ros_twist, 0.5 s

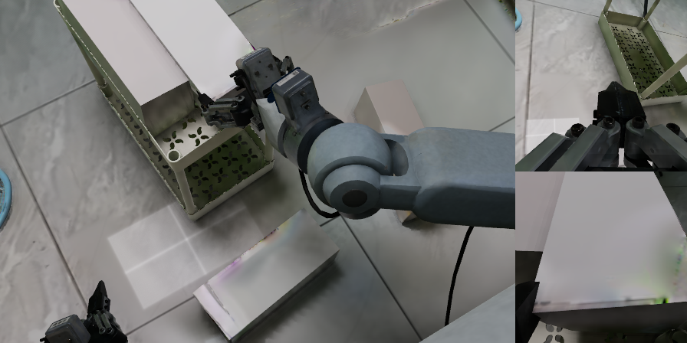R 528 -126 365, 85 9 -53, 10 -99 -1, 99. L 378 179 218, 81 -36 -47, -19 -91 38, 0. Camera 118 57 1185, 29 -17 -94, -50 -87 0

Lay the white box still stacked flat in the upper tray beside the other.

right_twist: {linear: {x: 0.000, y: -0.002, z: -0.031}, angular: {x: 0.00, y: 0.00, z: 0.00}}
right_gripper: {position: 0.059}
left_twist: {linear: {x: 0.000, y: 0.000, z: 0.000}, angular: {x: 0.00, y: 0.00, z: 0.00}}
left_gripper: {position: 0.000}
